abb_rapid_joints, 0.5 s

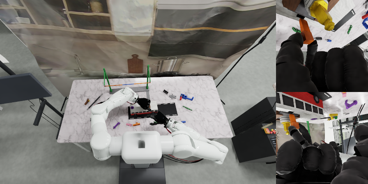R joints -106 -27 56 -114 -52 -17 -33, 275 -79 172, -18 83 -53, -85 -40 -34, 48, tips -11 -131 203, -15 -179 194, -12 -132 120, 20 -127 119, 24 -145 107. L joints 24 -71 1 -59 98 -44 61, 392 -66 134, -29 -17 -94, -12 -97 21, 15, tips -8 143 206, -2 160 188, -15 134 118, 3 130 110, 11 131 104. Camera -185 2 1382, 52 1 -85, -2 -100 -2
T_ROB_R: MoveAbsJ [-105.7,-27.1,56.3,-113.7,-51.9,-16.9,-33.4], vmax, fine, tool0;
T_ROB_R: g_MoveTo 47.9;
T_ROB_R: Set_thumb [-11.0,-131.3,203.4];
T_ROB_R: Set_index [-14.9,-178.8,193.7];
T_ROB_R: Set_middle [-11.7,-132.1,120.2];
T_ROB_R: Set_ring [20.0,-127.1,119.3];
T_ROB_R: Set_little [24.1,-144.6,107.2];
T_ROB_L: MoveAbsJ [24.5,-70.7,0.6,-58.6,98.3,-43.7,61.1], vmax, fine, tool0;
T_ROB_L: g_MoveTo 14.7;
T_ROB_L: Set_thumb [-7.5,143.4,206.1];
T_ROB_L: Set_index [-2.2,160.1,188.5];
T_ROB_L: Set_middle [-14.8,134.4,118.0];
T_ROB_L: Set_ring [3.3,130.2,109.5];
T_ROB_L: Set_little [11.1,131.3,104.3];

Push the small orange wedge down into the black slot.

T_ROB_R: g_MoveTo 49.9;
T_ROB_R: Set_thumb [-10.6,-131.6,203.2];
T_ROB_R: Set_index [-14.7,-178.5,193.6];
T_ROB_R: Set_ring [20.0,-127.1,119.4];
T_ROB_L: MoveAbsJ [24.3,-70.6,0.5,-58.6,98.3,-43.9,61.1], vmax, fine, tool0;
T_ROB_L: g_MoveTo 0.0;
T_ROB_L: Set_thumb [-7.6,143.8,205.9];
T_ROB_L: Set_index [-2.6,160.9,189.0];
